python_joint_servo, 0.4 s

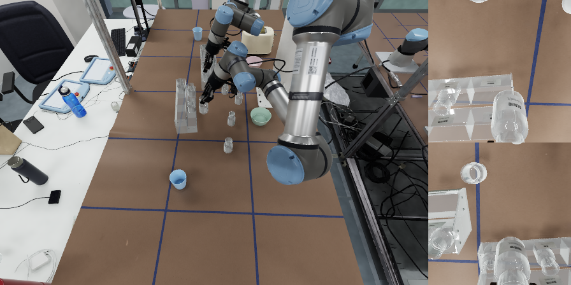R joints 25 -28 95 -109 88 -108, 451 71 246, 34 -1 -94, -1 100 -1, 40. L joints -35 -96 -131 -96 -87 113, 450 315 245, 50 0 -87, 1 100 0, 40. Camera 367 1110 1000, 2 -58 -82, -100 -3 -1
right.servo_j([0.434, -0.490, 1.656, -1.902, 1.528, -1.891])
right.gripper.move(0.040)
left.servo_j([-0.610, -1.679, -2.288, -1.681, -1.523, 1.966])
left.gripper.move(0.040)

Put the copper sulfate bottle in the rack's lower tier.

right.servo_j([0.348, -0.328, 1.290, -1.712, 1.463, -1.810])
right.gripper.move(0.000)
left.servo_j([-0.668, -1.569, -2.323, -1.761, -1.570, 2.001])
left.gripper.move(0.000)
